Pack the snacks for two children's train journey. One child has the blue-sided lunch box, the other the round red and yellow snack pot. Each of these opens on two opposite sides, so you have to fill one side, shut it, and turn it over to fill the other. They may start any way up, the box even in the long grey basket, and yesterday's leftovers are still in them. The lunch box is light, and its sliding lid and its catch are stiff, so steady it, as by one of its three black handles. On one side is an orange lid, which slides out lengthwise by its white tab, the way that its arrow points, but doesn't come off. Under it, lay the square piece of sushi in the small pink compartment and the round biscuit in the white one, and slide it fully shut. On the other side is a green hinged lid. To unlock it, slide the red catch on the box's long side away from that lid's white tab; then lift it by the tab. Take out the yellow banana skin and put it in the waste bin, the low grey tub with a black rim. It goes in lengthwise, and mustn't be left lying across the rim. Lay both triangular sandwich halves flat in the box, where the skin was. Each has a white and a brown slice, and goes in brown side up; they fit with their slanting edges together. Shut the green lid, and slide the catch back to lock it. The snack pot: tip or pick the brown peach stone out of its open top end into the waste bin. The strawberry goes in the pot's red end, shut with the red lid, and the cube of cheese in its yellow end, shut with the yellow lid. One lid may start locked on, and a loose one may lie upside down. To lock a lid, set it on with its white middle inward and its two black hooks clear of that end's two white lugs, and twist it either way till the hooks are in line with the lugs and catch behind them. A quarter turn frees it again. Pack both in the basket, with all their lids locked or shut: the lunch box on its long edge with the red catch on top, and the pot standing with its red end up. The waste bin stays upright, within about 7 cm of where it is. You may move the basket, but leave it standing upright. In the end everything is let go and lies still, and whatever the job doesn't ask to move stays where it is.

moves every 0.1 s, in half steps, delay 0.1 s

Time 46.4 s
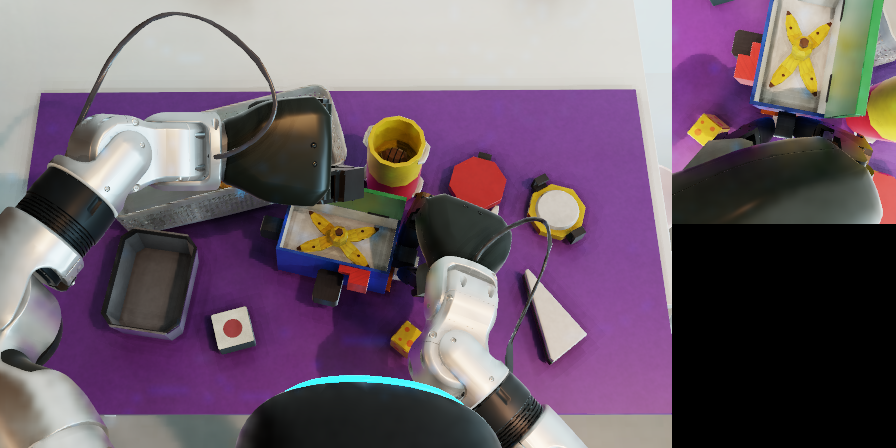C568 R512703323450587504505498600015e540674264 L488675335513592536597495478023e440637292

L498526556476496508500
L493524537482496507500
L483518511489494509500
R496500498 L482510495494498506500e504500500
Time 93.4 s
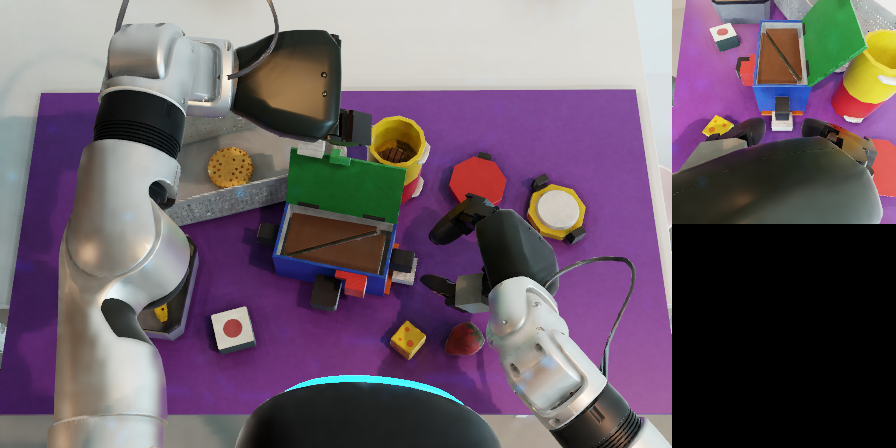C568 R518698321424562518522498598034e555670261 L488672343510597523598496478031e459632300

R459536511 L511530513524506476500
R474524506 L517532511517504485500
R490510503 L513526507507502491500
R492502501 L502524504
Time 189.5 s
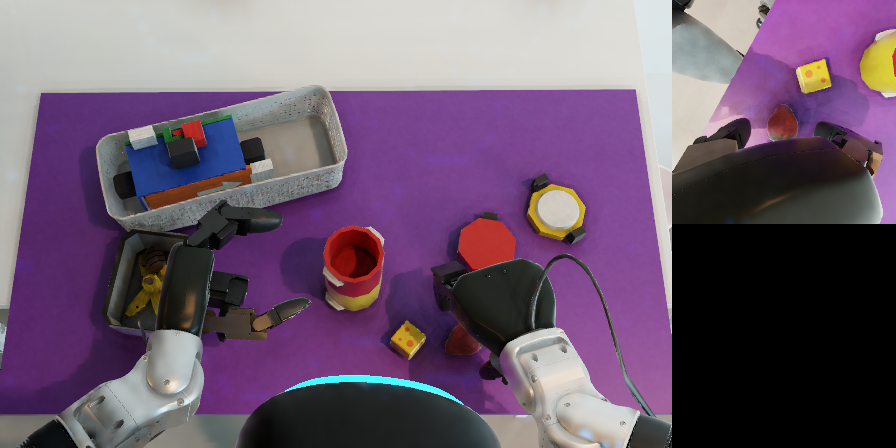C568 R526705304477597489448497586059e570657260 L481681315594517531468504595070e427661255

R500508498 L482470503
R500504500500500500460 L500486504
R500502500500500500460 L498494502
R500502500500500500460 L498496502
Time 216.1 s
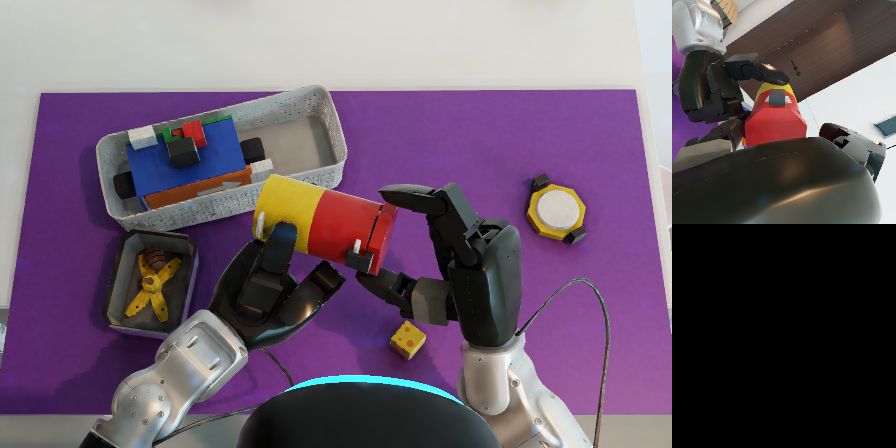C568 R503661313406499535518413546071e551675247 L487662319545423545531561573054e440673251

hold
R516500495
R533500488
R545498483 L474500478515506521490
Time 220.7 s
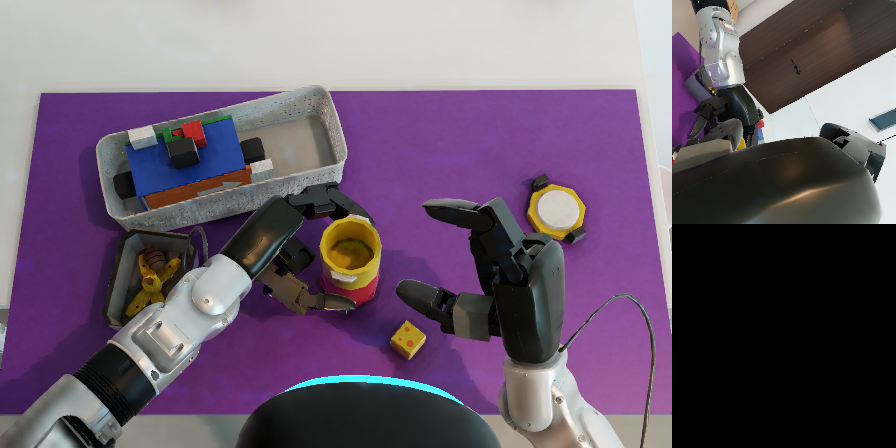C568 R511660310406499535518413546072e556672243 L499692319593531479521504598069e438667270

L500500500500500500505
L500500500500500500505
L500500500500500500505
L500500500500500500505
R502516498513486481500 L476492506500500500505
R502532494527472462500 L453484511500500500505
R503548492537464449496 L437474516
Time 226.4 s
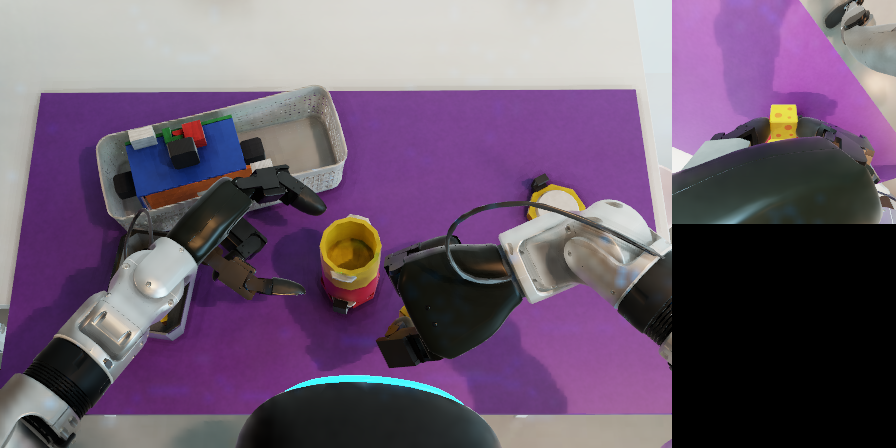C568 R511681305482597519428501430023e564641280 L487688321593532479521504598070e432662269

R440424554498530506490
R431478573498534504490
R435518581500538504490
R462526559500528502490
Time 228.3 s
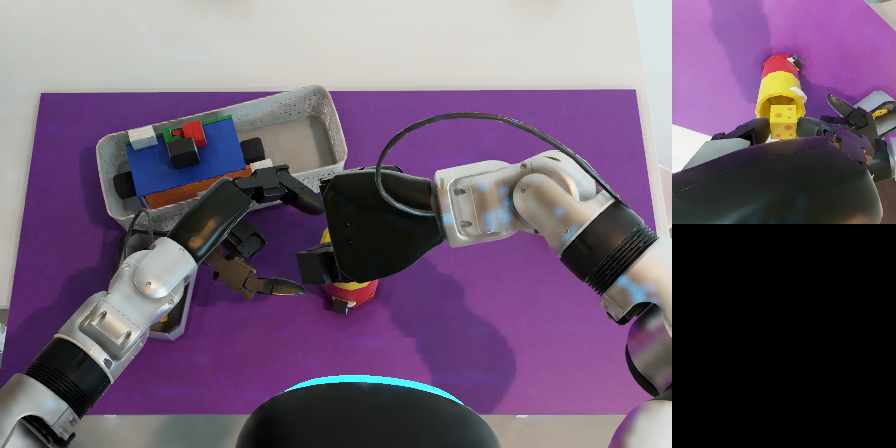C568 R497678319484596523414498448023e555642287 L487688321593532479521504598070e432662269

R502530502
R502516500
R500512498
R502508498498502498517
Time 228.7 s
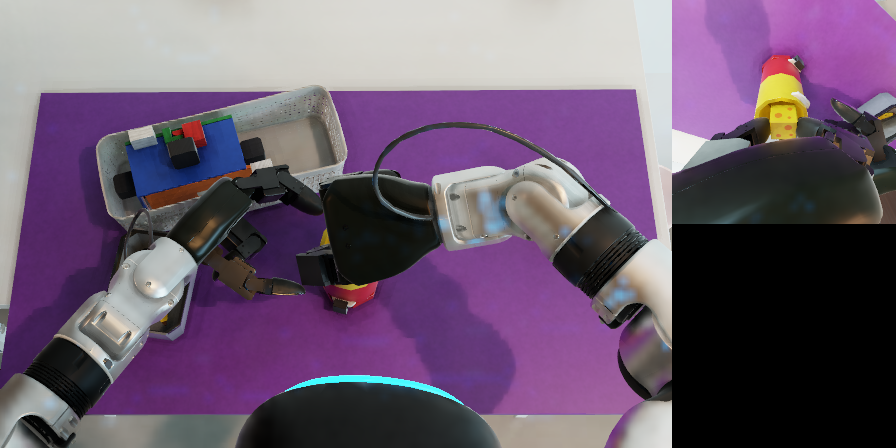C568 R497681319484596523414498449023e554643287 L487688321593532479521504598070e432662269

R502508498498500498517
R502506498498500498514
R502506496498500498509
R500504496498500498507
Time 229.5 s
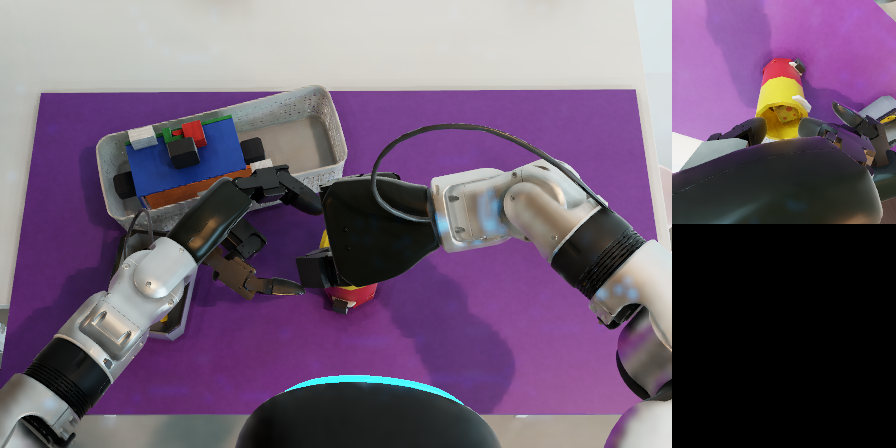C568 R497682319485596522414499449029e554643287 L487688321593532479521504598070e432662269

R500500500500500500505
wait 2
R504472494
R507446487
R521450488493518511500
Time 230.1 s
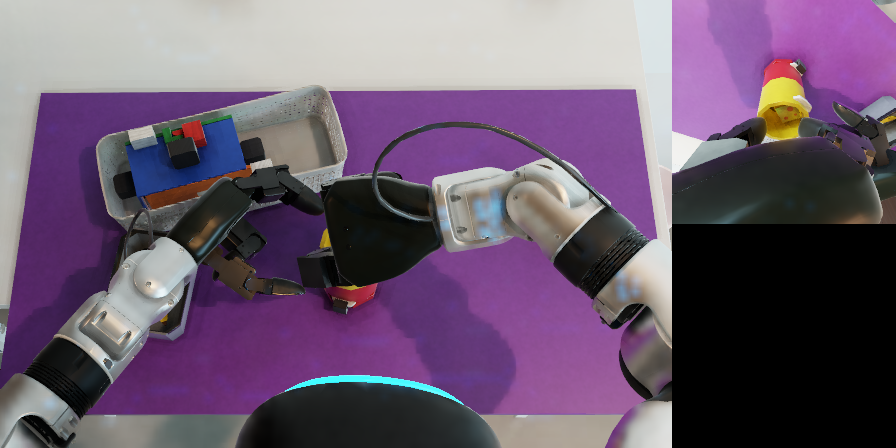C568 R498680319487597522414500450029e555643286 L487688321593532479521504598070e432662269

R530470494485536521500
R540496501480554529500
R543502509480562531500
R547508513478568534500
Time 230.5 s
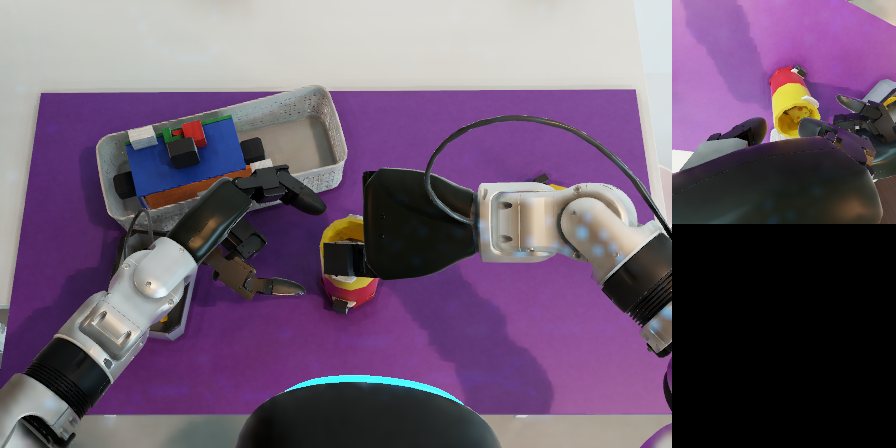C568 R506678317480597515404484476030e564645278 L487688321593532479521504598070e432662269

R549506515480570533500
R549508515480570533500
R551508516480570533500
R551508516480570533500
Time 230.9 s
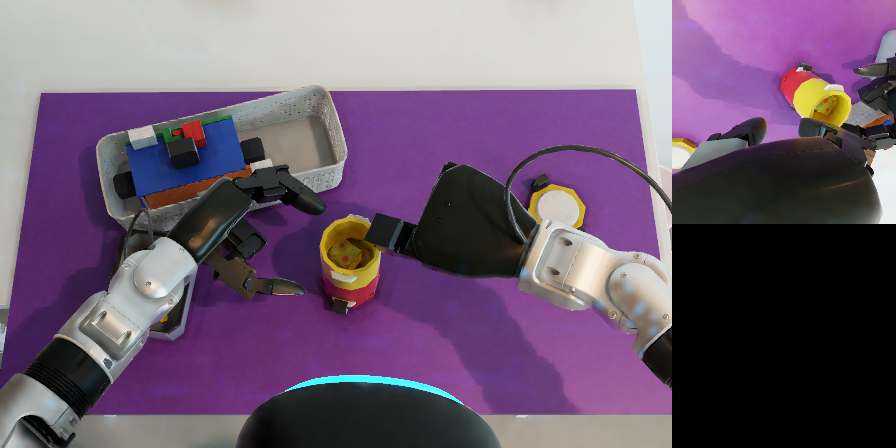C568 R515682318467594512409465521030e569651267 L487688321593532479521504598070e432662269

R555510516478570532500
R555512514478568530505
R557512514480568529505
R559514514480570529505
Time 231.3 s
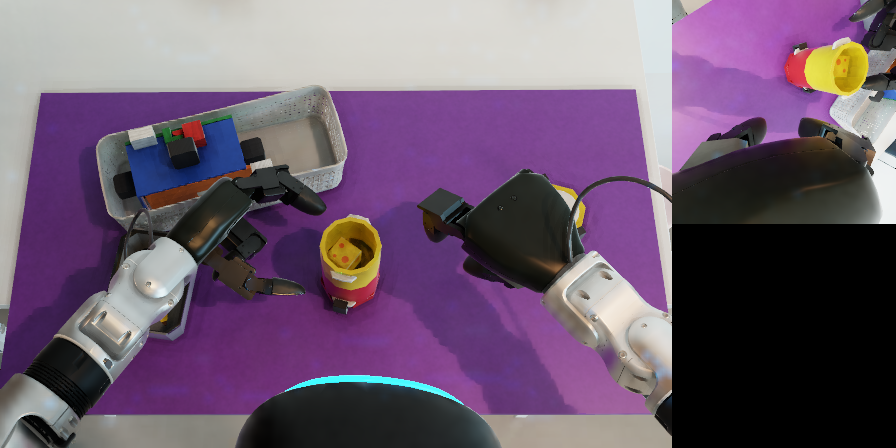C568 R523685320456589513429457556030e571654259 L487688321593532479521504598070e432662269

R559514514480570529500
R557514514478570530500
R557514512478570530500
R559516510478570530500
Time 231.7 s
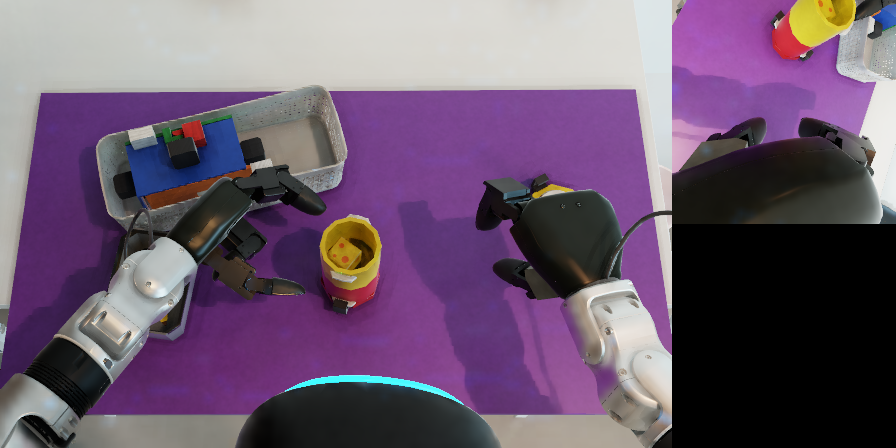C568 R534688322446581523474458587030e570659253 L487688321593532479521504598070e432662269

R561520508476570530500
R563522508476572530500
R565522506476572530500
R564522504474572528500
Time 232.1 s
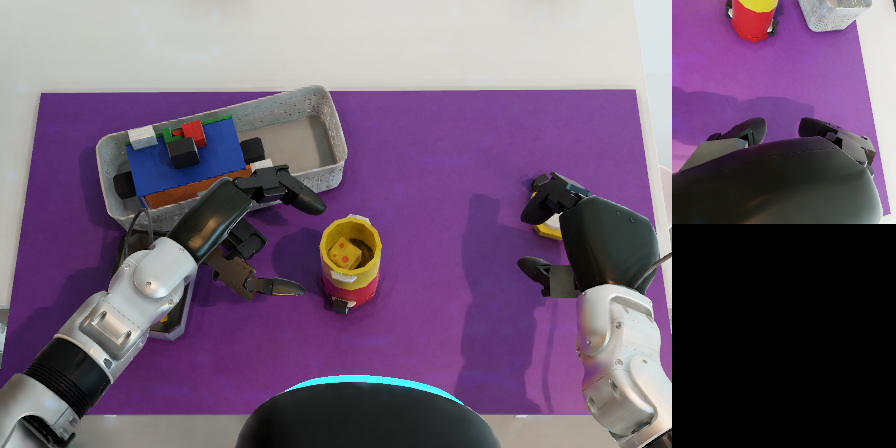C568 R543692324442574534520472594030e565664253 L487688321593532479521504598070e432662269

R566524503474572528500
R568526503474572528500
R570528501474572528500
R570528499472572528500
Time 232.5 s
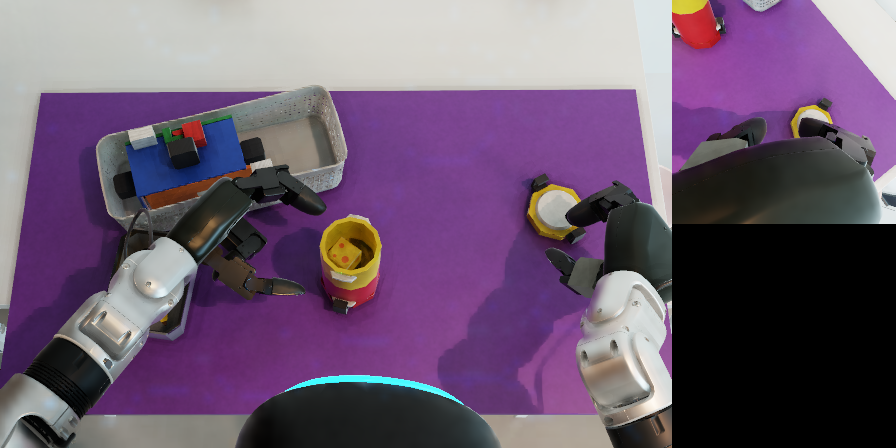C568 R553696326445569547560494580030e559668257 L487688321593532479521504598070e432662269

R568530497470572528500
R548524493479546515500
R527516490488522505500
R513508491496506496500
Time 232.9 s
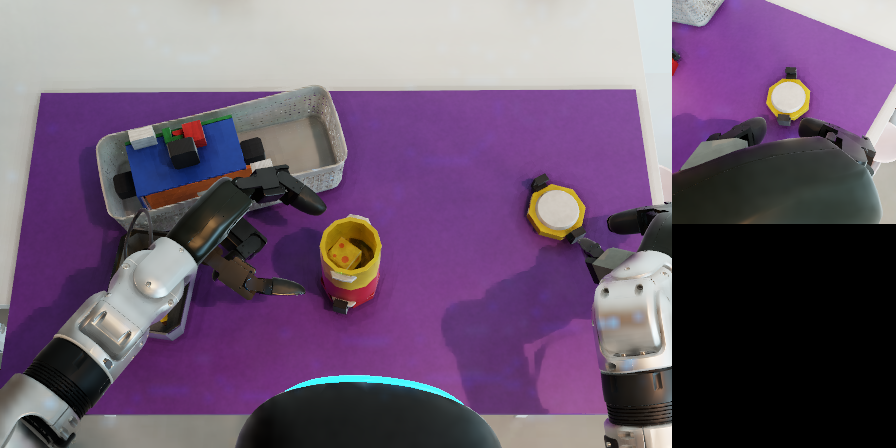C568 R560699326451568554581512558030e555670262 L487688321593532479521504598070e432662269

R506504496
R504502496
hold
hold
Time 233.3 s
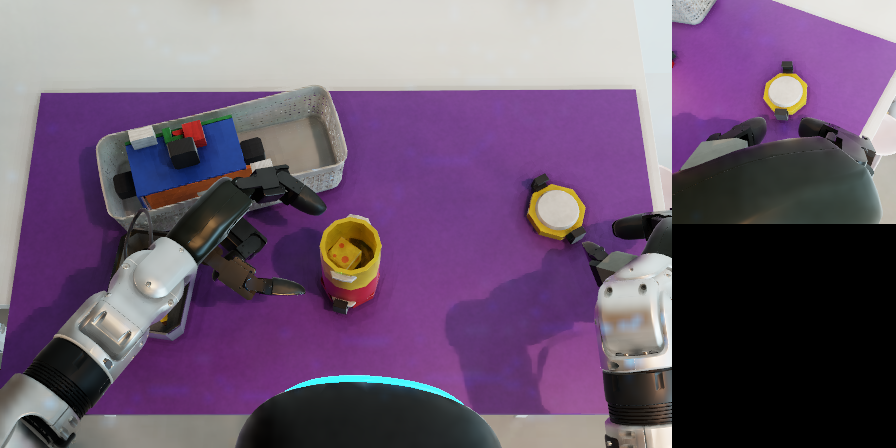C568 R561699326452569555582513556030e555670262 L487688321593532479521504598070e432662269

hold
hold
hold
hold
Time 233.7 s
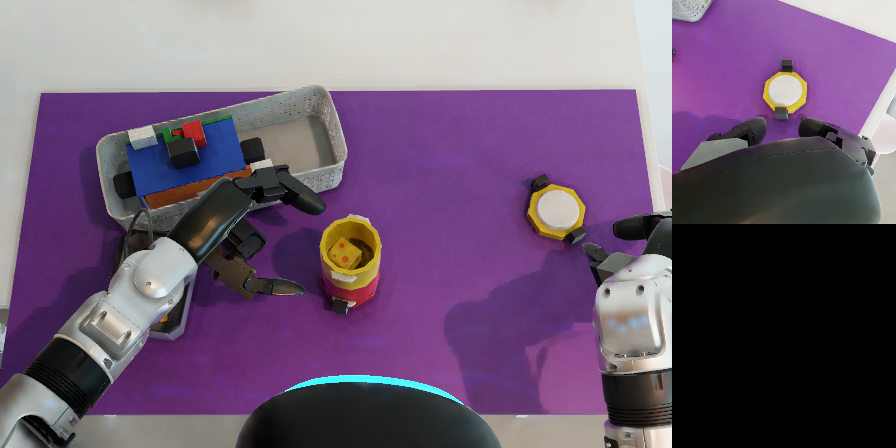C568 R561699326453569554582511557030e554670263 L487688321593532479521504598070e432663268

R487520515 L498470496506502476505
R472542530 L495442490511506453505
R474542530 L493418490516506435507
R483528519 L493410490519506429507
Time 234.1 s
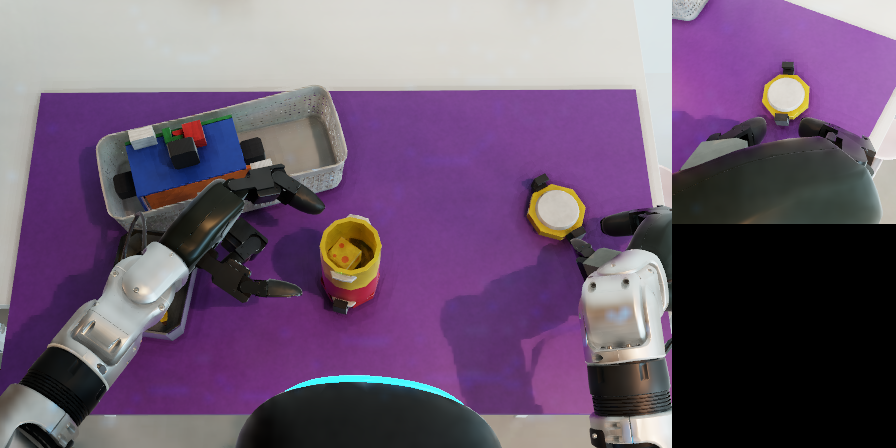C568 R558704329453569554582512556030e552670264 L487681319597513477523496597070e433664266

R495510508 L493410488519506429508
R492504507 L491412487517506429507
R494500504500498500468 L491414487517506429508
R494500504500498500468 L489416487517506429507
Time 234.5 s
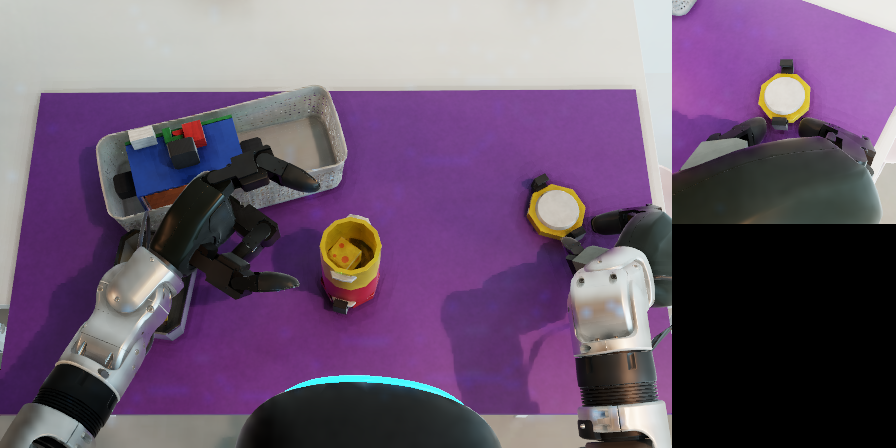C568 R558706330454570554582511556024e550671265 L486667317593474473521477595074e436668264

R494498504500498500479 L491444491511504453506
R496498504500500500492 L494474494504502478505
R496476502502500502492 L498494498502502494505
R498454500500500500492
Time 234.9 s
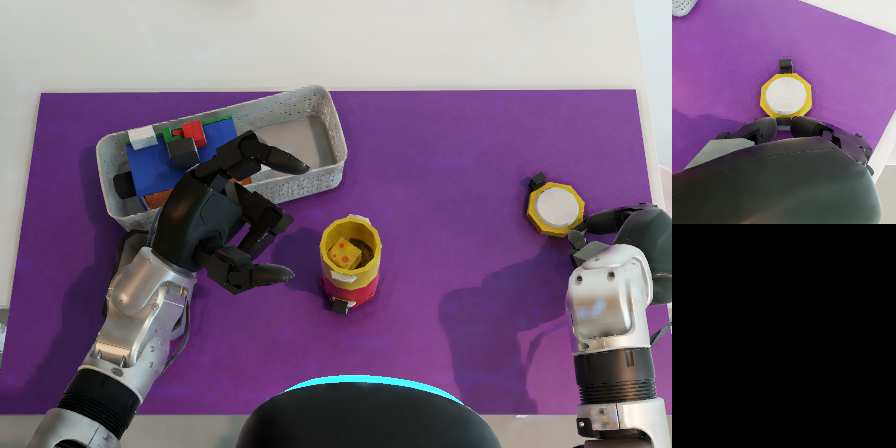C568 R557705330454570554582511556012e551671265 L484660316586458471517468593075e440671264

R465434490515482509492
R430428481527464518492 L504498498
R400422473540448527492
R390416476546444529492
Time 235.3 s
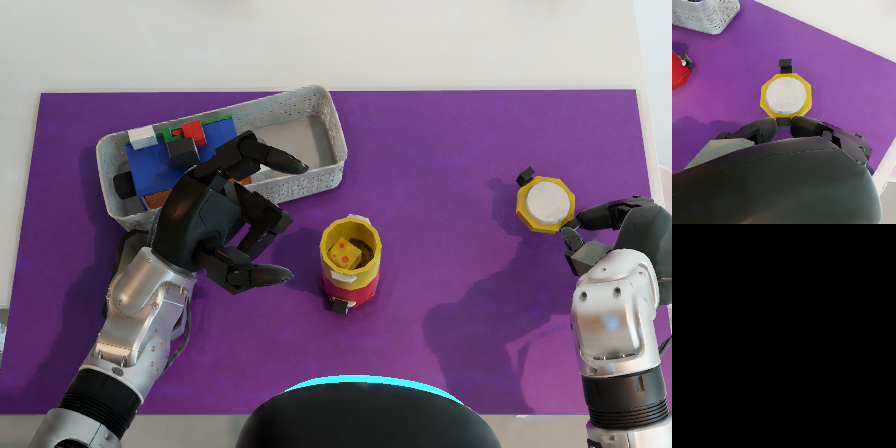C568 R549695327440560553572510569012e553671260 L484660316586458471516468593076e440671264

R386412476548442531492
R386412474548440531492
R388414472548440529492
R387416468548440529492
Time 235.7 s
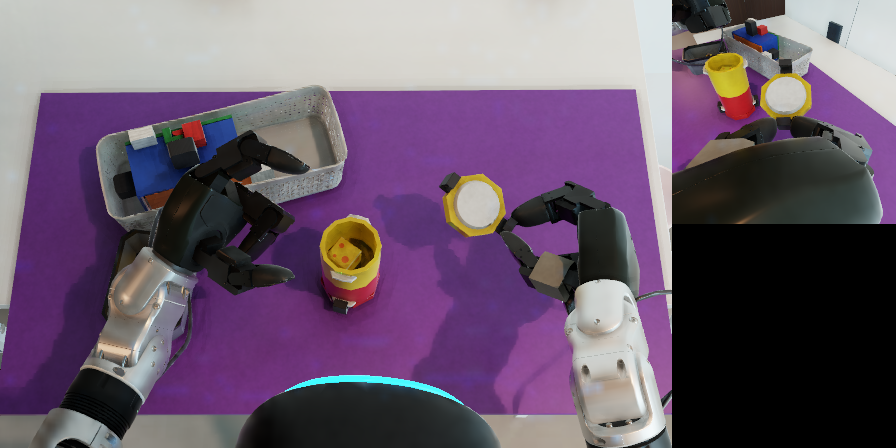C568 R531681322416534542544497590012e554673252 L485660316585457470517468593076e440671264

R387416468548442531492
R387416466546442531492
R389416464546442533492
R389418460546440533492
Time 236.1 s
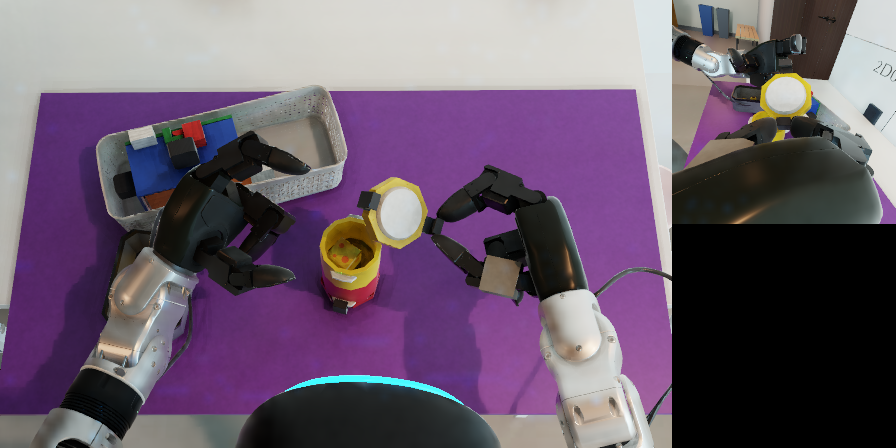C568 R512667317402511518515476596012e552674249 L485660316585457470517468593076e440671264

R428446473530460522492
R465476484513480511492e482506505
R491494493500494506492e488506497
R498498496
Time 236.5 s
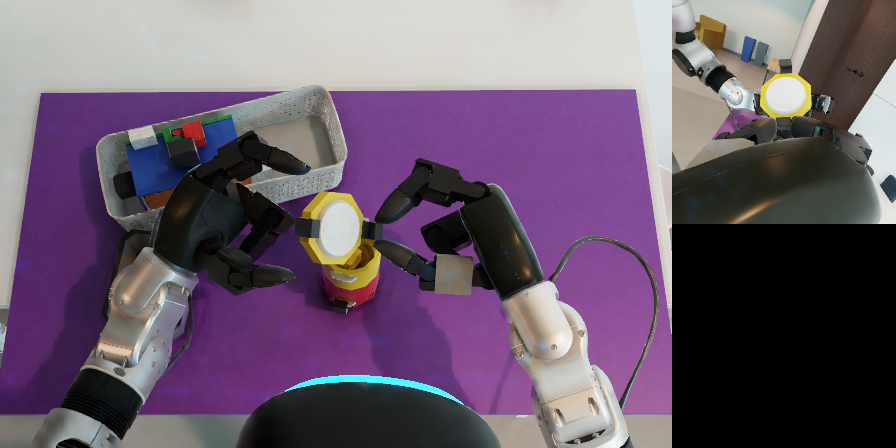C568 R503661314400501501501464593012e550675251 L485660316585457470517468593076e440671264

hold
hold
hold
hold
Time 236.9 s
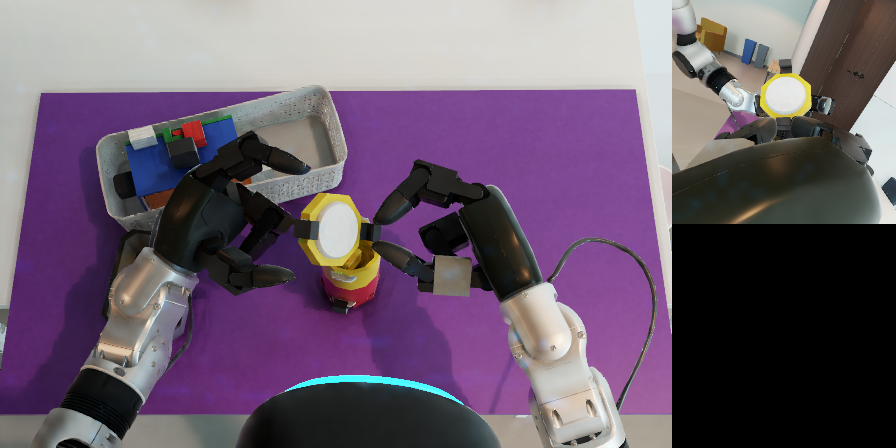C568 R503661314400501501501464593012e549675251 L485660316585457470517468593076e440671264

hold
hold
L511492491506492498500
L525484482512486493500
L537480477510488495500
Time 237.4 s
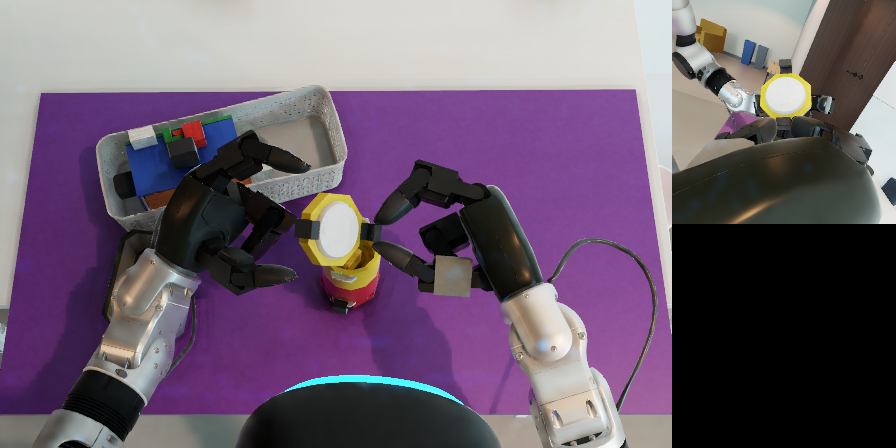C568 R503661314400500501501464593012e549676251 L486658315585455472512465593076e441671263

L541480481506494500500
L533486486
L525496490
L514502495
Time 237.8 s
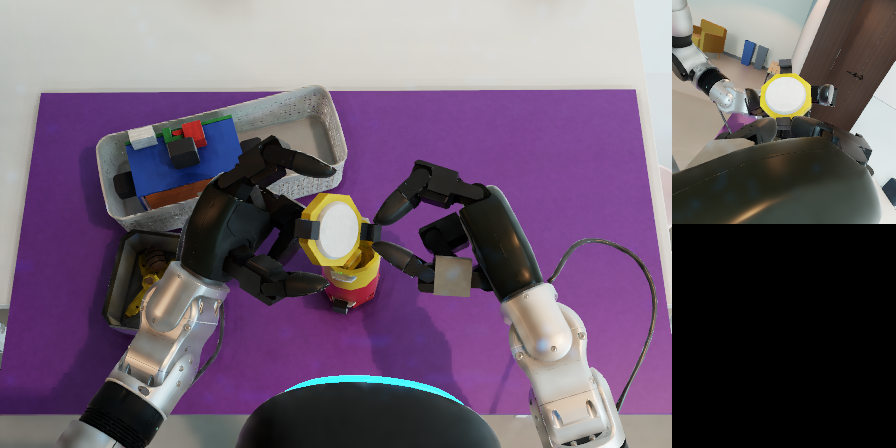C568 R503661314400500501501464593012e549676251 L491655313585455473509462592076e442673261

L506504498
L504506498498500502460
L502506498498500502460
L502506498498500502460
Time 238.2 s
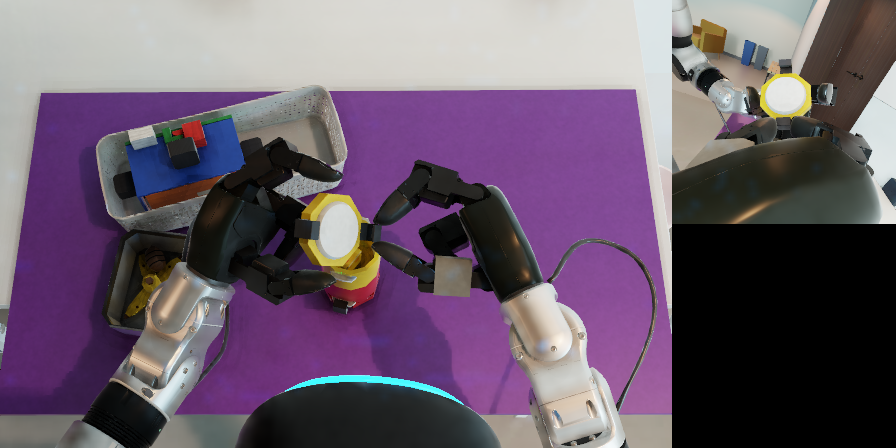C568 R503661314400500502502464593012e549676250 L492655312585456473510462592055e442673261

L502504500498500502460
L502504500498500502460
L502504500498500502460
hold
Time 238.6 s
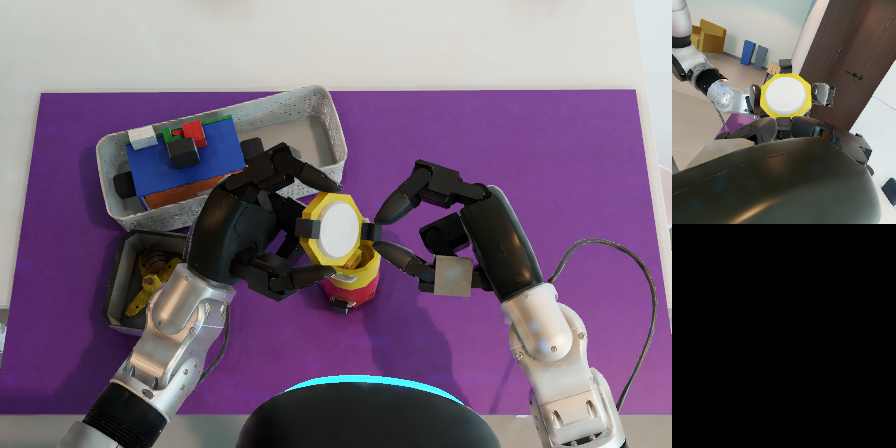C568 R503661314400500502502464593012e549676250 L492655312586456473509462592055e442673261

hold
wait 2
R498498500502500500524
R498498500502500500524
R498498498502498500519
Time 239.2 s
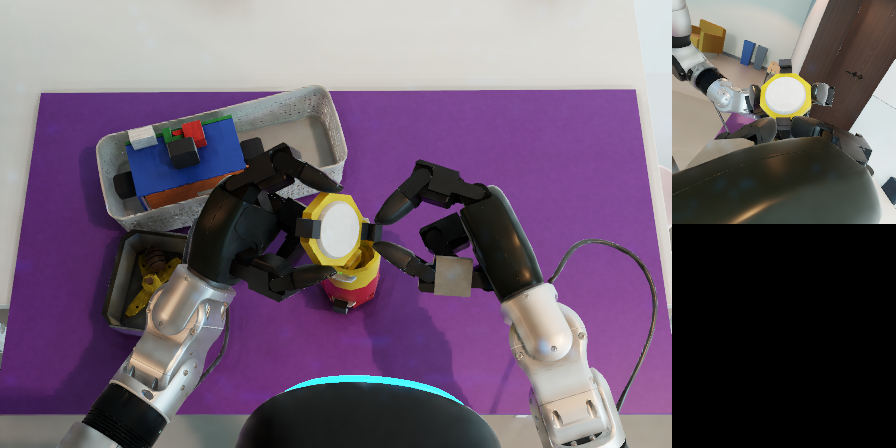C568 R503661314400500501501464593018e549676250 L493656312586457474510464593055e442673261

R500500500500500498513 L496496500
R500500500500500498509 L496496500
R502502502500500498507 L496496500
R502502502500500500506 L496496500
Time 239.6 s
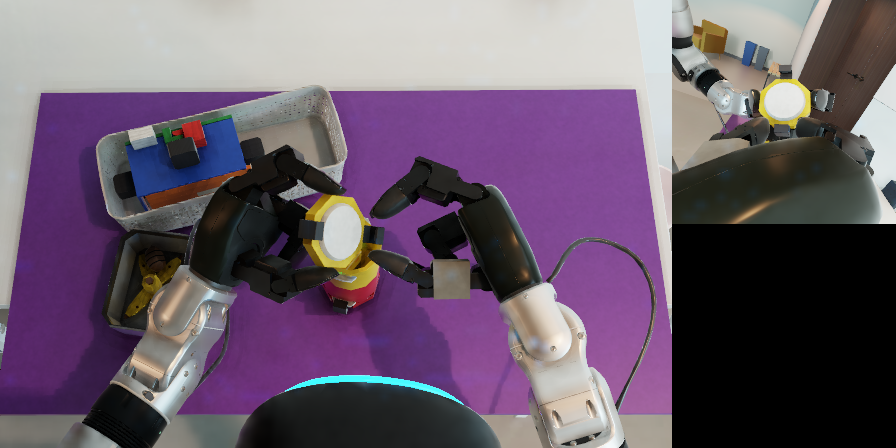C568 R503660313400500501501464593025e549676251 L493656312586457473510463593055e442673261

R502502502500500500506
R502502500500502500505
R502500500500502500505
R500500500500500500505
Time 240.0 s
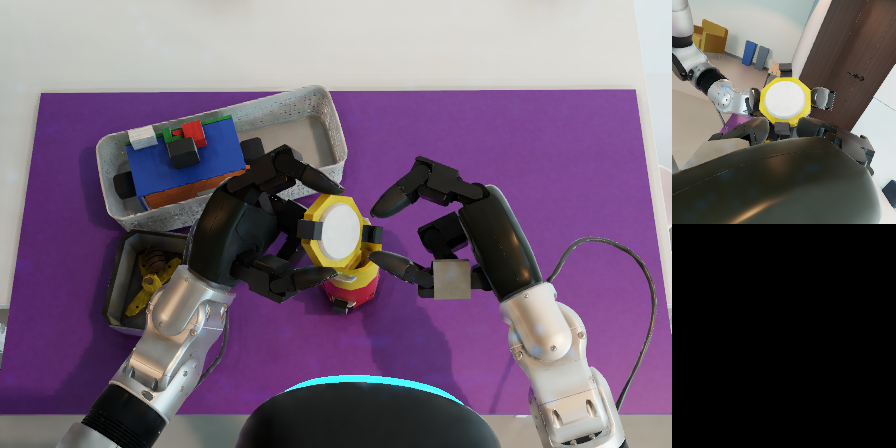C568 R503661314400500501501464593026e550675250 L493656312586457474510463592055e442673261

R530498500500500500505
R560500500500500500505
R593500484492496497516 L505500514512500525490
R604496469485492493516 L512498525524500552490
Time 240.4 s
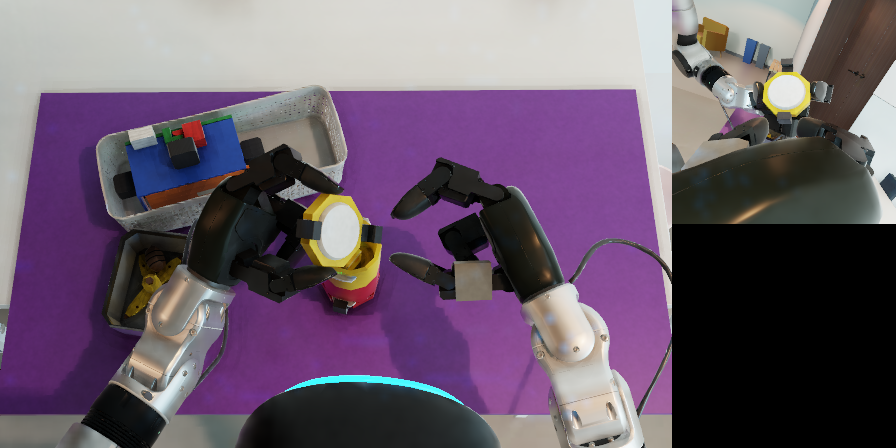C568 R511661313400502500499466594029e553674249 L492655313587459473511462592055e440671263

R560528494479488489527 L516506529531502574490
R508558530479486489523 L514514525531500578490
R471604548475484490531 L509524519531500578490
R463634545471484486525 L509532513533500578490
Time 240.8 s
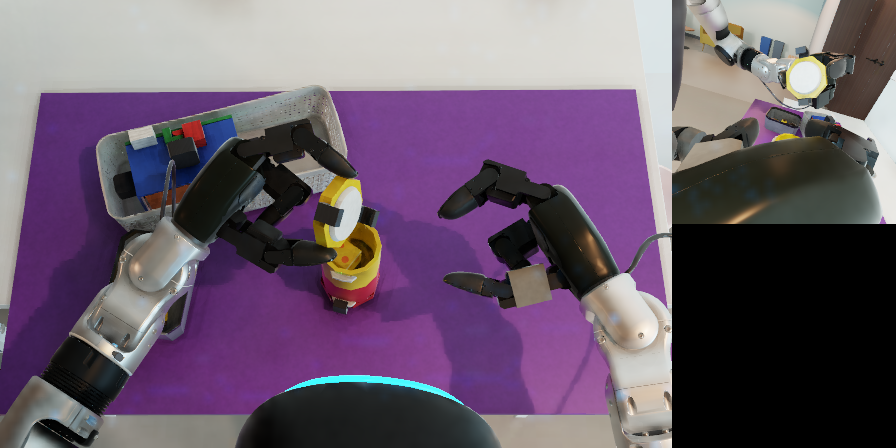C568 R516669315401507491489477597050e557671252 L495656317594507467532454583055e434664270

R459646539471484484533 L507536510533500578490
R458646537471484484526 L505538510533500578490
R473600522479490487520 L503540512533498578490
R490554505489496493513 L503542512533498578490
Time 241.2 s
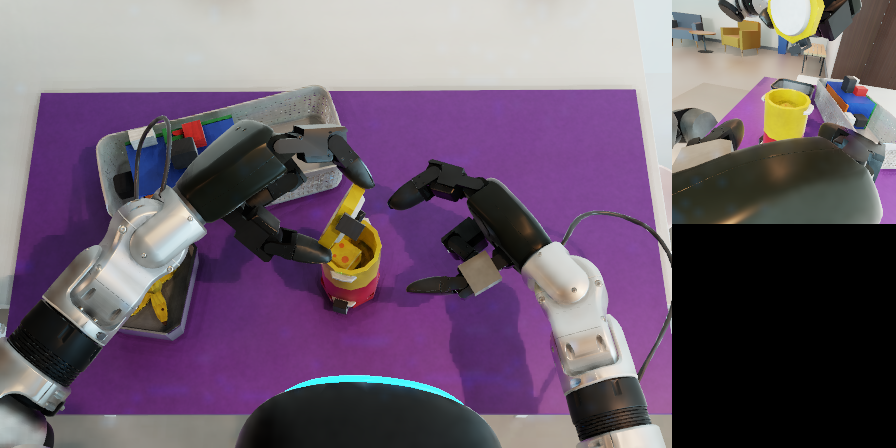C568 R509691322403513481480493598074e551672261 L496662317579554471555458572055e431656275

R500516496498498496509 L499542512536498580490
R498502500500498500507 L497542512538498580490
R498500500500500500506 L495542514538496580490e519480537
R498498500500500502505 L493542517538494580490e529484540
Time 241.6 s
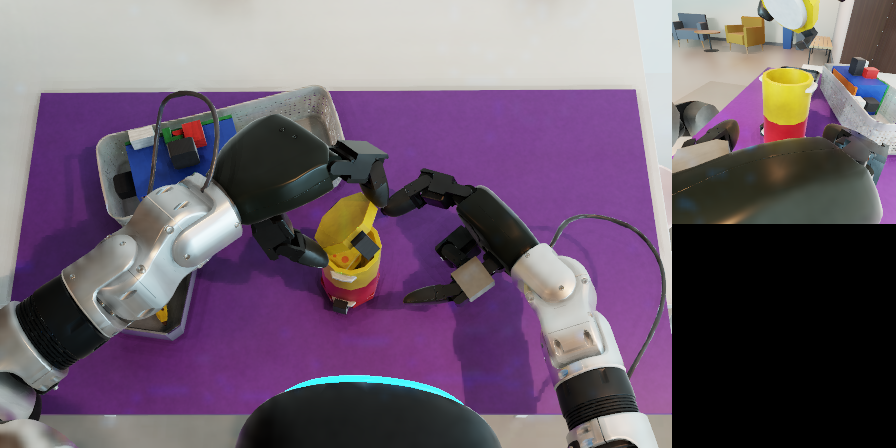C568 R509693322403514480479495598078e550672263 L497668317549586482572472563055e431650280

L493538519539494577490
L493536519539494577490
L493524517528494550490
L493510515516494523490
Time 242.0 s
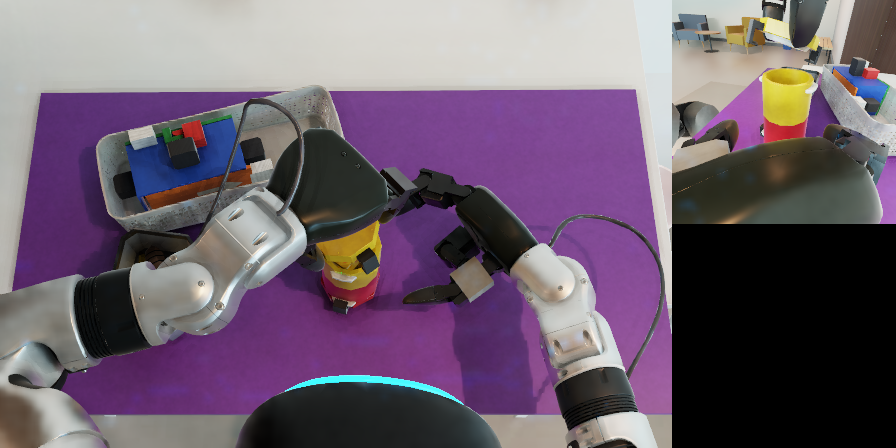C568 R509693322403514480479495598079e550672263 L498675318502600503581496558055e437647288

L491500513506494506490
L497492514506494500490
L499492514506496500490
L499492514506496500490
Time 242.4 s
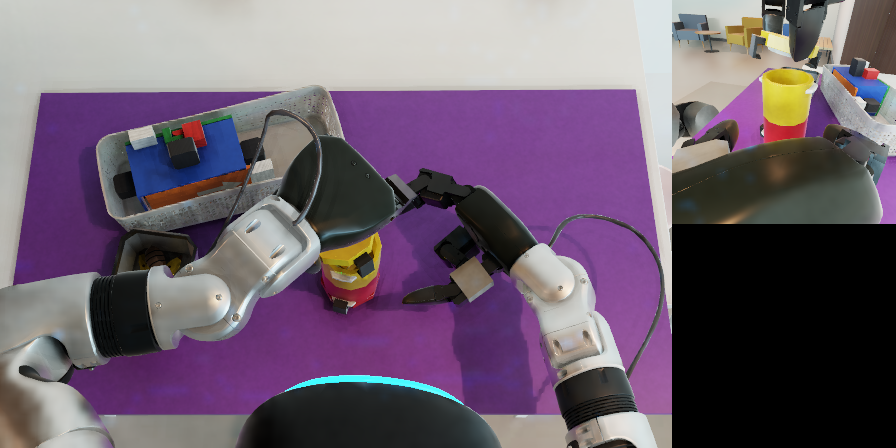C568 R509693322403514480479495598079e550672263 L497676318499600504580498559055e438647289

L499492512506496500490
L501494508
L500496504
hold
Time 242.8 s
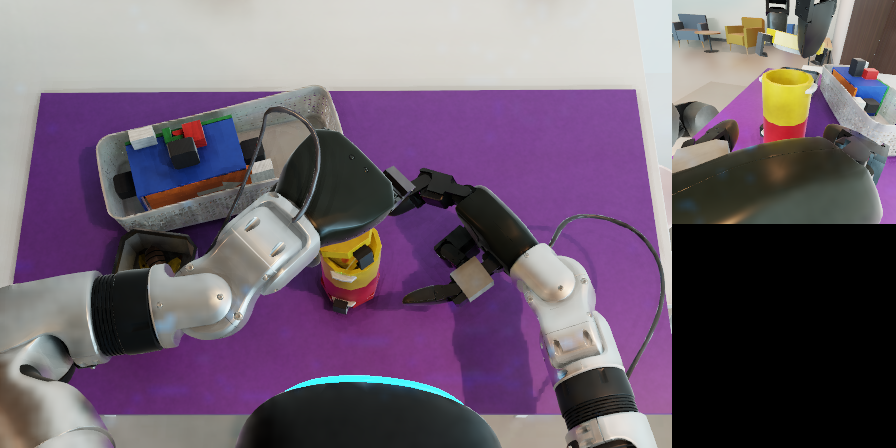C568 R509693322403514480479495598079e550672263 L497675319499600506579497561055e439647289

hold
hold
R486502503500496500500
R470506504500492500500
R460510499500492498500
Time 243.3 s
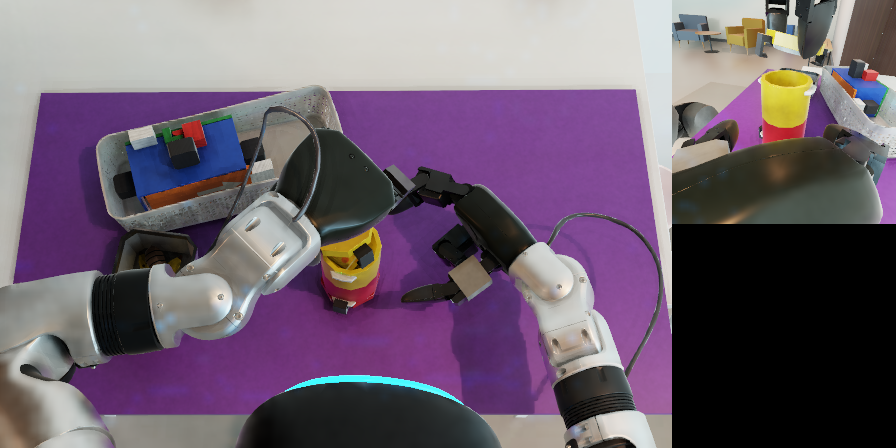C568 R507693322403513478477494597079e549672263 L496675320499600506579497561055e439647289

R455514489
R459512487
R459510487
R469508490
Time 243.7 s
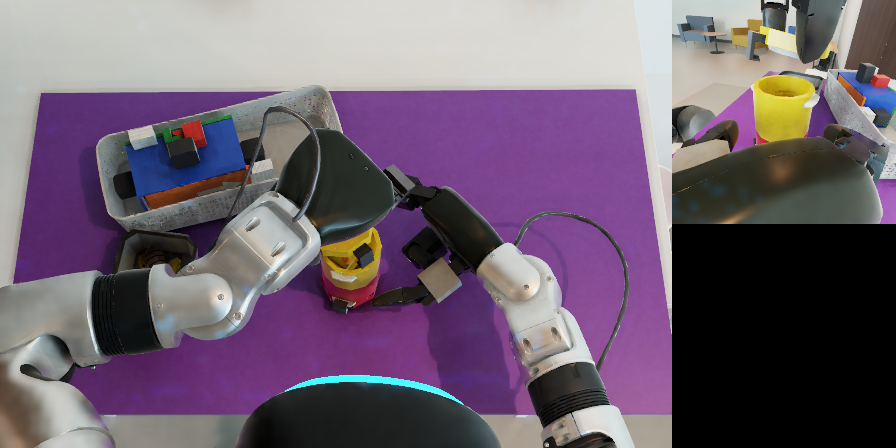C568 R501694321404513476476494597079e546673264 L497675320499600506579497561055e439647289

R477506494
R488506495
R492504497
R496504496498500498460
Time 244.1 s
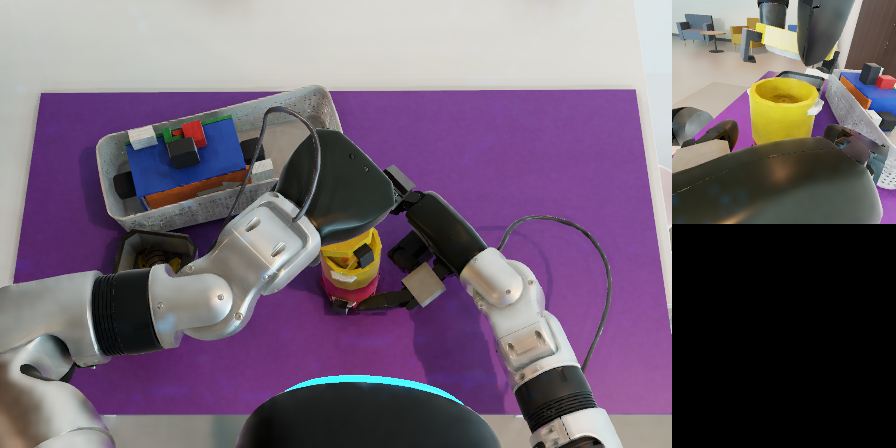C568 R498694320404514477476494597079e545674263 L497675320499600506579496561055e439647289

R496504498498500498460
R496504498500500498460
R496504498500498498460
R498504498500498498460
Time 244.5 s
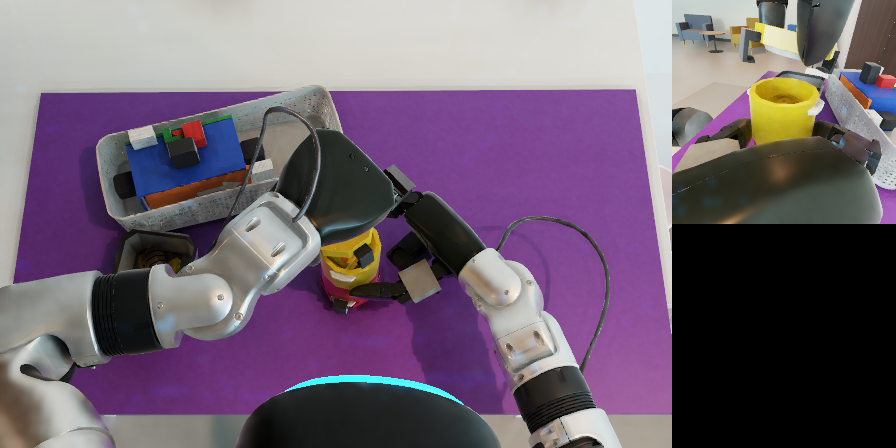C568 R497695320404514477476494597054e544674263 L497675320499600506579496561055e439647289

R498504498500500500460
R500504498498500500460
hold
hold
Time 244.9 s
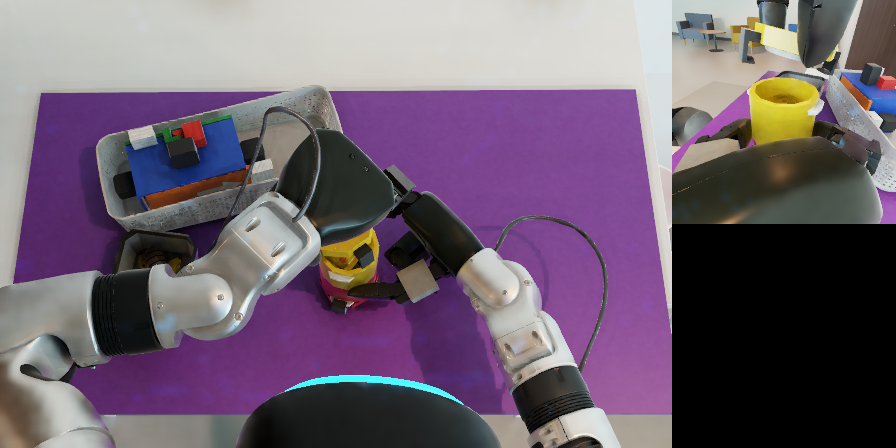C568 R497695320404514477476494597054e544674264 L497675320499600506579496561055e439647289

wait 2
L498508502498502500490
L496518502
L498526500
L500528498
L500520498
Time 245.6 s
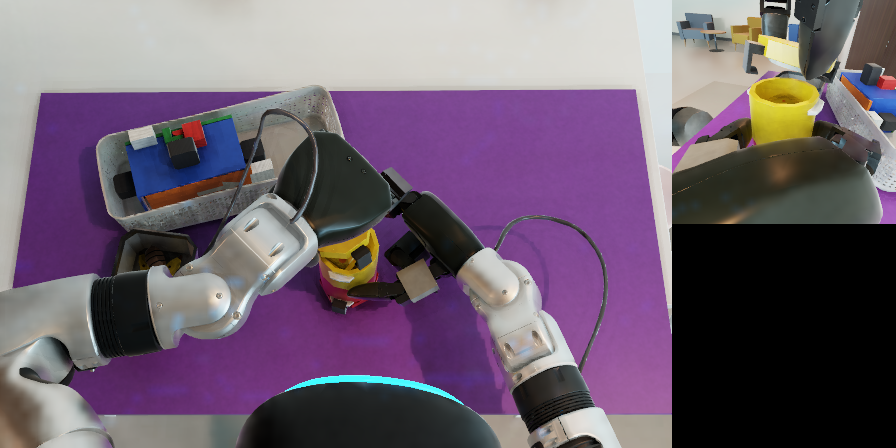C568 R497695320404514476475494597054e544674264 L496678320500600506579497561055e438647288

L502510500
L506504496
L507504491
L509504487
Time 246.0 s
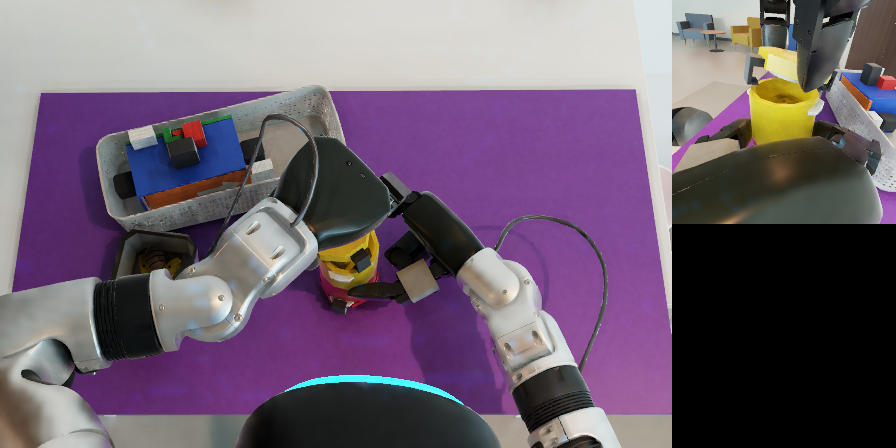C568 R497695320404514476476494597054e544674264 L496679320499600506579497561055e438648288

L511502485
L509506487509500507490
L507510489517500515490
L507512491525500518490
